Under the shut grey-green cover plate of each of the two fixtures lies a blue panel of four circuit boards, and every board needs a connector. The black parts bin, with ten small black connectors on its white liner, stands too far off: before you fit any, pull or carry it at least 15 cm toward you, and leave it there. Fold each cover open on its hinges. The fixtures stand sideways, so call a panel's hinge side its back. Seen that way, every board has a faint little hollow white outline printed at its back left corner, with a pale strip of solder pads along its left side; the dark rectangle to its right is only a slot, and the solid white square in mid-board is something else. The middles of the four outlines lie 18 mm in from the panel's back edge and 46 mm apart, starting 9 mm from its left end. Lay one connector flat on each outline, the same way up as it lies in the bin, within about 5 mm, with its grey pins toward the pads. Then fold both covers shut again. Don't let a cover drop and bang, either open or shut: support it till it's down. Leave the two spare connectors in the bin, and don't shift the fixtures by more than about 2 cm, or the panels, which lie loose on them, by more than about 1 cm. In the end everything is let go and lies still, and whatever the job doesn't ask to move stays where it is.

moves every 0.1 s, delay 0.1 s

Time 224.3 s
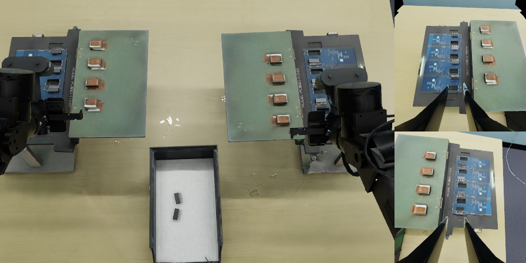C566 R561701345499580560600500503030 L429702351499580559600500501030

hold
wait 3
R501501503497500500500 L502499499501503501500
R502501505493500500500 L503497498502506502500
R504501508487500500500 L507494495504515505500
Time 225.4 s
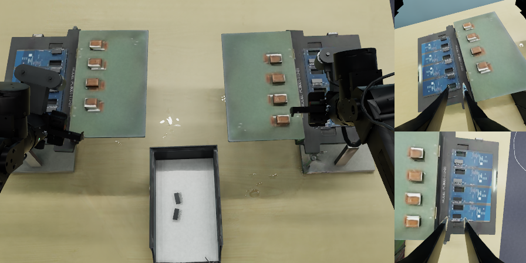C566 R563705351501591541600498501030 L432701347510574567593518467025

R500517498497499501500 L526493488525544524500
R500515499 L526493488530543526500
R500512500 L526492488533541528500
R499508500 L526492488535537529500
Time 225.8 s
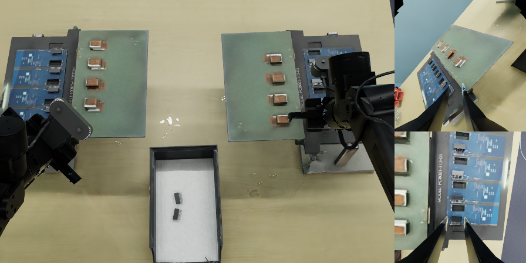C566 R563711350501592538600499501030 L440701343528557577554558438024

R499505500 L525492488537534529500
R500503499500499501480 L523498489535528526500
R500503498499499500480 L521502490533523524500
R501503497498500499489 L516505493527517519500
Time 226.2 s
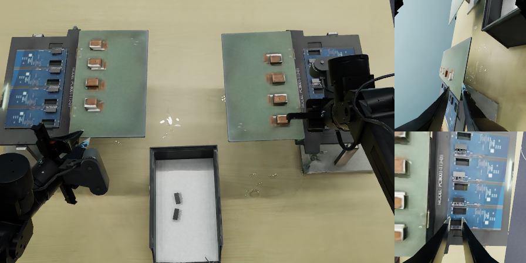C566 R562711351499592540600500502019 L448703338542537583507590456024

R502502496498500499491 L514505494524513515500
R503500496498500499492 L511502496517509510500
R503498496498500499492 L508499497512506507500
R502498494 L505496499507504503500
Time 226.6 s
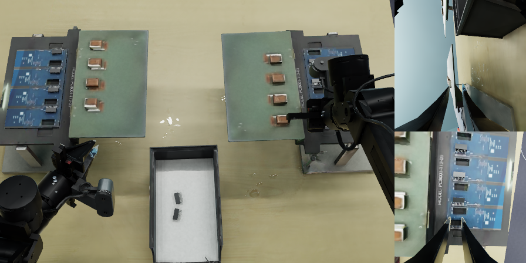C566 R562711351500592539600499502019 L451705337546526585488596476024

R501498495 L504498499503502501500
R501500496499501500490 L504498499
R501502496 L502499499
R501502497 L502499499
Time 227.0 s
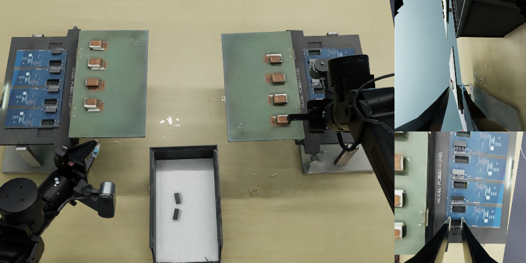C566 R563711350500592539600499501019 L452705337547525585487597478024

R501502497 L502499499
R501502497499500500514
R501502497499500500512
R500501497499500501507
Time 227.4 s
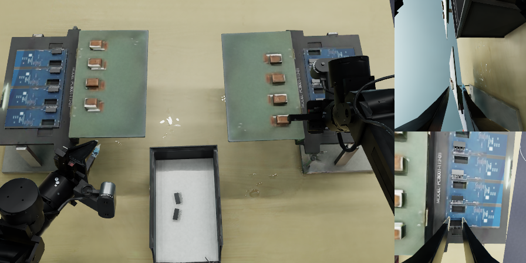C566 R563711350502592540600498501029 L452705337547525585487597479024

R498500497
R498496497
R498493497
R498486497501499501500
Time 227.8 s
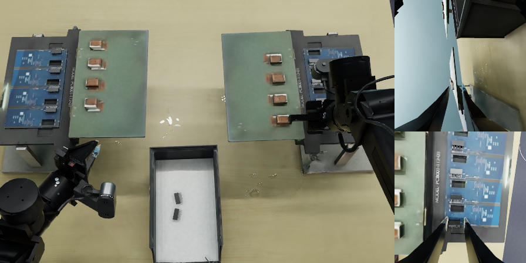C566 R563711349500593538600499501029 L452705337548525584487597479024

R499478499504500500500
R498475497509500500500
R497476496513500500500
R497484496515500500500
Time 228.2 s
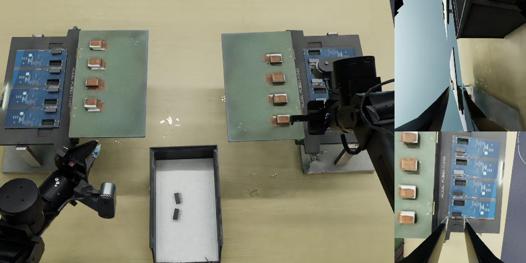C566 R562704347499589545600500502029 L452705337548525584487597479024

R497489497516501499500
R498492500513501499500
R499491503511501500500
R500493504507501500500
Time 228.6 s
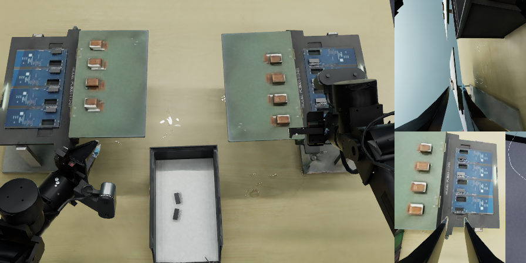C566 R561703345500582557600499502029 L452705337548525584487597479024

R500493504504501500500
R500494504503501500500
R501494503
R501494504
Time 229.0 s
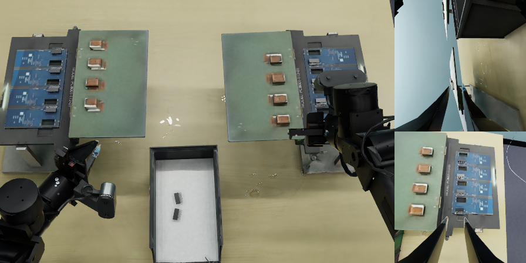C566 R561703345500582558600499501029 L452705337548525584487597479024

R501495503
R500495503
R500496502
R500498501
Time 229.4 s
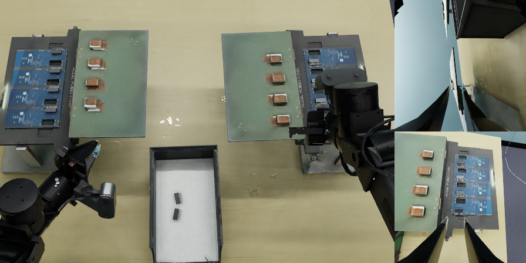C566 R561702345500581559600499501029 L452705337548525584487597479024

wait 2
R498497500502496498500
R496495499503492497500
R492495496506482492500
R487497493508474488500
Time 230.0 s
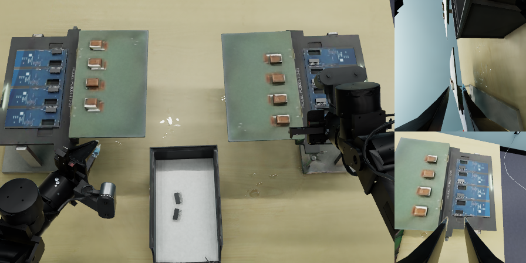C566 R560700345498577563599495509029 L452705337548525584487597479024

R480498491514464482494
R476499491519458477494
R474499491524456471500
R473497491528456468500
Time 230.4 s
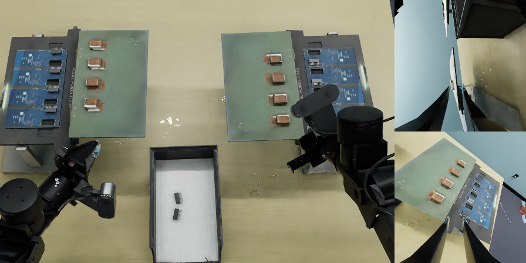C566 R553699341483565575579464549024 L452705337548525584487597479024

R473497491532459465500
R473497491535462464500
R475502491534468466500
R477506492533474468500
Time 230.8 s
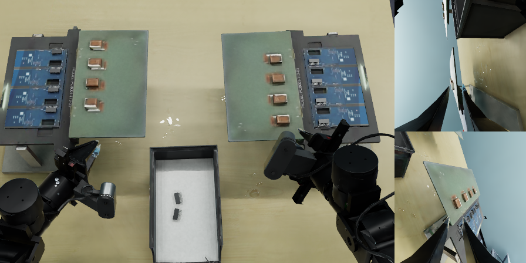C566 R544700337467542584527419551024 L452705337548525584487597479024

R481510494528481473500
R485511495525485478500
R490507497518490485500
R493504498512494490500
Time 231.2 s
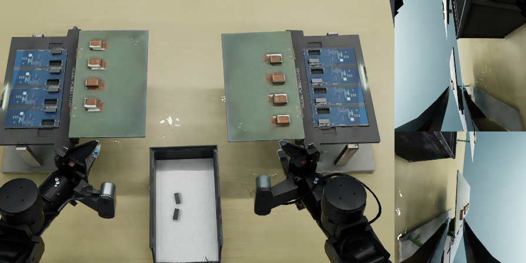C566 R538705334459526587494404526024 L452705337548525584487597479024

R495500499507496495500
R498502499503498498500
R499502499
R499503498
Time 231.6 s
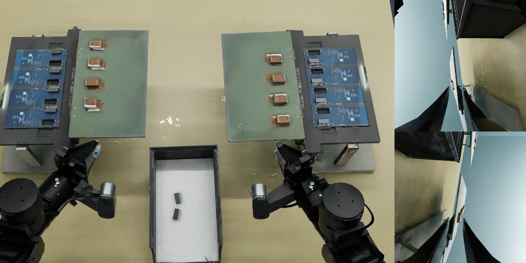C566 R537704335458522588490402519024 L452705337548525584487597479024

R499503498
R499503498
R499502499
hold
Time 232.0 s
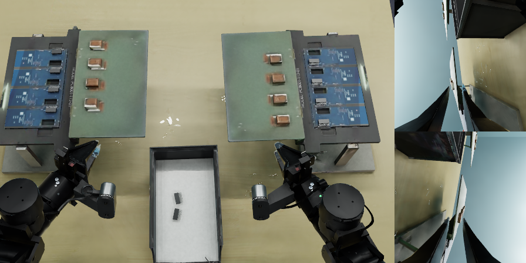C566 R537705334457522588490403520024 L452705337548525584487597479024

hold
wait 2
R500500501 L501500502
R500500502 L501500503
R499500506 L503499507
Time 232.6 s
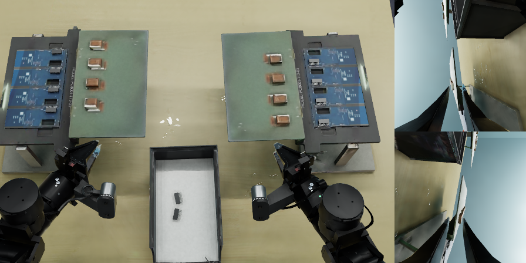C566 R537705334457523587489403520024 L452706337548525584487597478024

R498499510 L505498511
R496496513 L506498513
R494496513 L506498514
R495497510501500500493 L504498511501499500493
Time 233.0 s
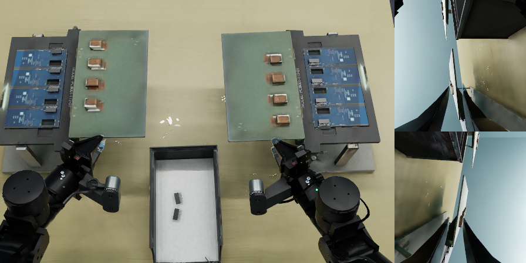C566 R536706338457523587489403521024 L455706341549525584486597479024

R497498507501500500493 L502499508501499500493
R499499505501501500485 L500500505501499499485
R500500503501501500488 L500501503501499499488
R500498502501501503500 L500499502500498497500
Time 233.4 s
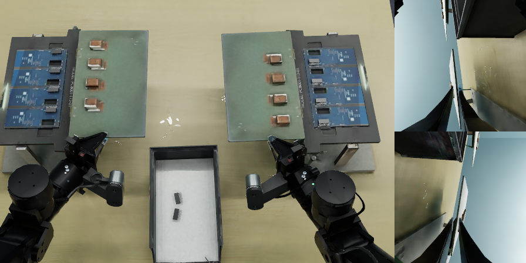C566 R535706340456522587489403520005 L456706342549525584487597479007

R500497501500502506500 L499496502500498494500
R501492502500504513500 L498491502500496487500
R502487502500505520500 L498486502501495480500
R504480502500508529500 L496479502501492471506
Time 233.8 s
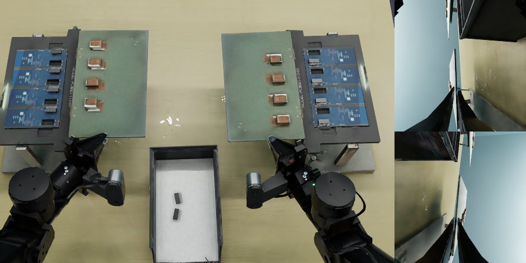C566 R535705340456519588502402522005 L455706342548520585500597477005

R506474502501511537500 L494472503501489463500
R512471503500515547500 L487469504499485453500
R518468503499518554500 L481467504497482446500
R526469504496520561500 L473468504494478439500
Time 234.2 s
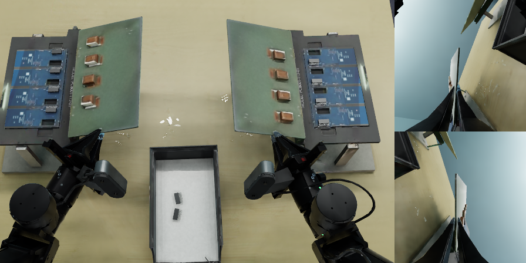C566 R537698340465502594552417521005 L453699342539499592551584480006

R533472504494522564507 L467471504491477435500
R538480504491522566500 L461480505488477433500
R540488504488521566500 L459489505485479434500
R538499503486517565500 L461501504482483435500
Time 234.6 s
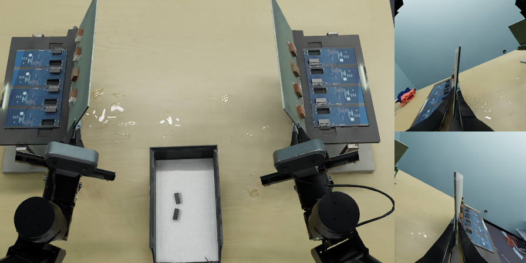C566 R549690341492497600598482508004 L442691342506492599598519496004

R536507502485514564500 L463510503481487436500
R530515501487510561500 L469519502483492439500
R526520501488507559500 L475523502485495441500
R519523501491505554500 L483525501488497446500
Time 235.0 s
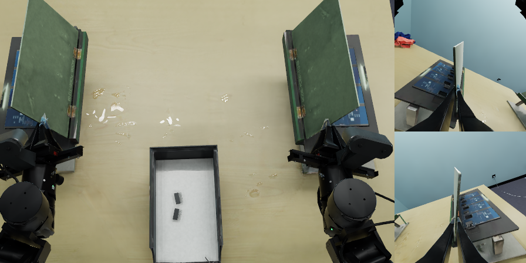C566 R563695341504516599577563487005 L428695342490513599577438516005

R514524501493504550500 L488527501491498450500
R508522500496504544500 L494525501494499456500
R505521500497503539500 L498523500496500461500
R502517500499503533500 L500520500497499467500
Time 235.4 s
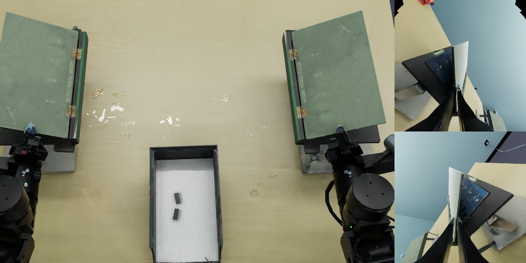C566 R567702341501523597537590479006 L424702342493521598537410522006

R500515500499503529500 L502517500498499471500
R498512500500503523500 L504514500499499477500
R498510500500502518500 L505511500499500482500
R497506500500501512500 L505508500499501488500
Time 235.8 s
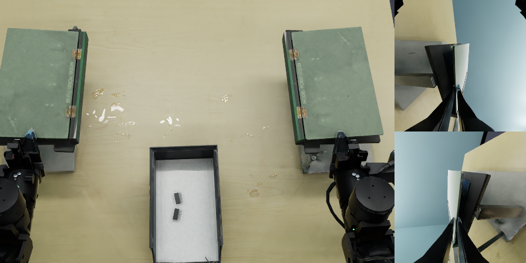C566 R568708341499524597505597476006 L423708342495523597505403523006

R497503500500500508500 L505505500500501492500
R498501500500500504514 L505503500500502496514
R497501500 L505501500
R498500500500499501505 L502499500500501499505
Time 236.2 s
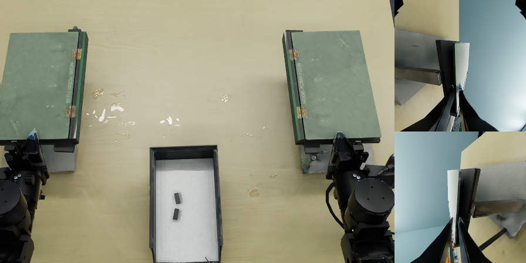C566 R567708341498524597500597476018 L425709342498523597500403523018

hold
R500500496 L499500497
R501500493 L499500493
R501500485 L499501484
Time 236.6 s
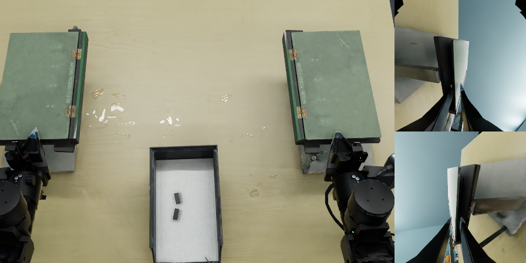C566 R566707339497523597499597477016 L425707340498522598499402522017

R501501477498501500500 L499502477498499500500
R501499475492501500512 L499500475493499501512
R501497475488501500512 L498498475488499501512
R501499481487501499514 L497499481487499501513
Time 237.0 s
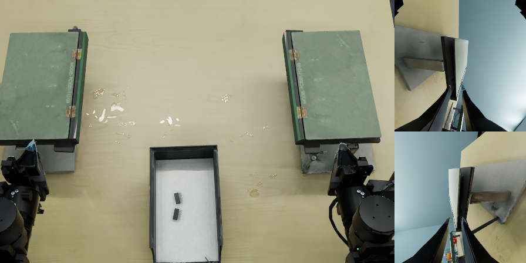C566 R567704331497528596499596472029 L426704331499528596500404528030

R501502487487501499509 L497502487487499501508
R501504493492501500500 L498504493491499500500
R502503497496501500500 L499504497496499500500
R502502499 L499503499
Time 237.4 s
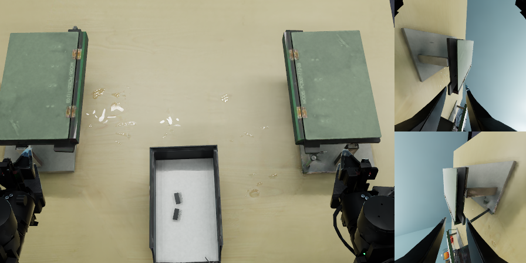C566 R567705328497536593500593464035 L426705329499536593499407536035

hold
L498501500
hold
hold
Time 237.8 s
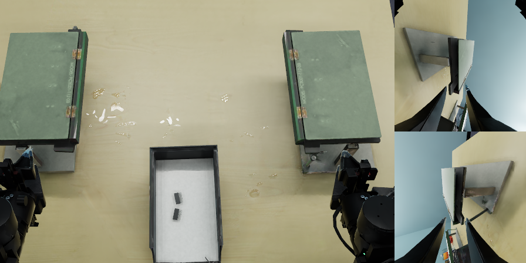C566 R567705328497537593500593463035 L425705329499536593499407536035

hold
hold
hold
hold
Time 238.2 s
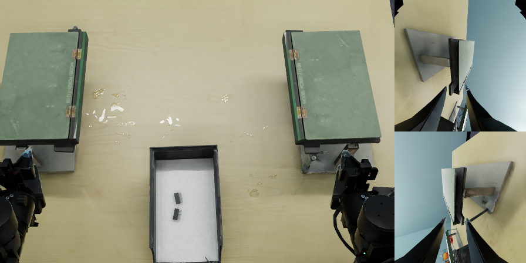C566 R567705328498537593500593463035 L425705329498536593499407536035

hold
hold
hold
hold
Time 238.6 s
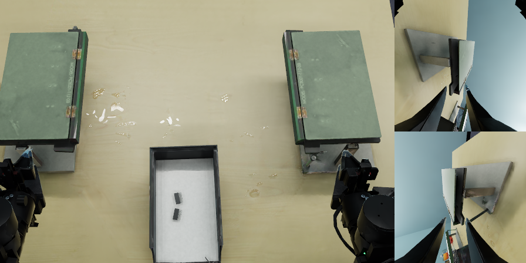C566 R567705328498537593500593463035 L425705329498536593499407536035

hold
hold
hold
hold
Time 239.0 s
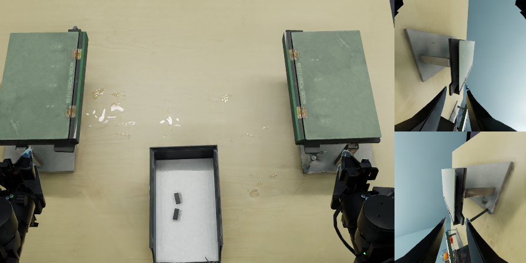C566 R567705328498537593500593463035 L425705329498536593499407536035

hold
hold
hold
hold
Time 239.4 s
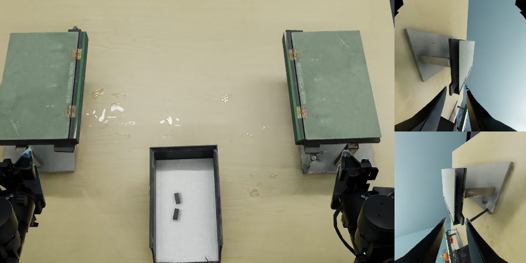C566 R567705328498537593500593463035 L425705329498536593499407536035

done
